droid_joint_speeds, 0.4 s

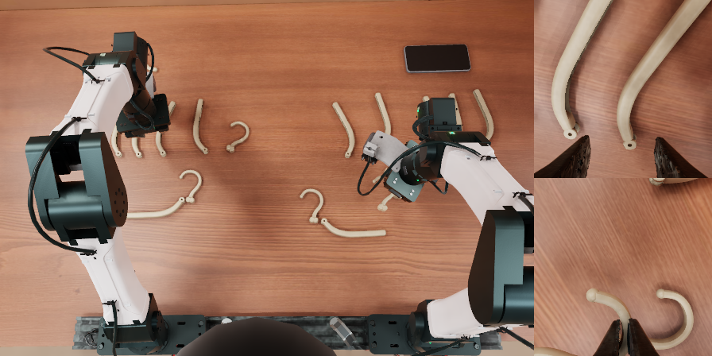R joints 0 96 53 -39 -13 -58, 298 -214 53, 13 23 -96, 85 -53 -2, 7. L joints 2 122 93 -60 -3 -9, 409 280 59, 1 4 -100, 21 -98 -4, 39. Camera 13 11 930, 31 3 -95, 0 -100 -3

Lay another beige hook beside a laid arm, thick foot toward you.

[-0.30, -0.18, -0.34, 0.02, -0.11, -0.55, 1.00, 0.00, 0.26, 0.31, -0.05, 0.03, 0.62, 0.58]
